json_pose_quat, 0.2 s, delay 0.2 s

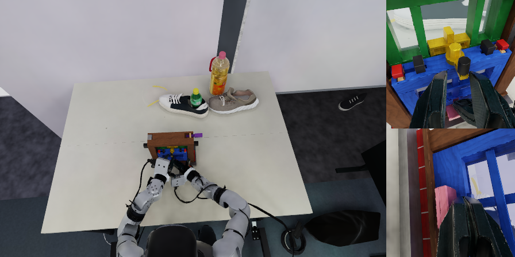R 389 25 62, 69 70 -20, 37 -10 92, 0. L 379 36 141, 90 -32 -29, -34 -94 -2, 20. Camera 36 -40 1035, 47 -3 -88, -5 -100 1
{"right": {"position": [0.389, 0.025, 0.062], "rotation": [0.136, 0.414, 0.655, 0.617], "gripper": 0.000}, "left": {"position": [0.379, 0.036, 0.141], "rotation": [0.095, 0.790, -0.146, 0.588], "gripper": 0.020}}

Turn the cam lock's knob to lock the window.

{"right": {"position": [0.388, 0.024, 0.058], "rotation": [0.132, 0.420, 0.663, 0.606]}, "left": {"position": [0.381, 0.032, 0.150], "rotation": [0.103, 0.781, -0.145, 0.599]}}
